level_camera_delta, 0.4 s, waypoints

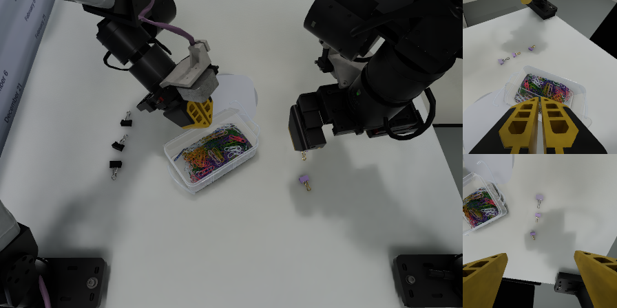R 151 383 240, -7 99 15, 98 3 22, 93. L -44 431 295, 64 66 -39, -51 -1 -86, 3. Camera 513, 0 88 48, 100 0 0

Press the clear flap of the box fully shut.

R527468508509525496501 L505531495516506522499
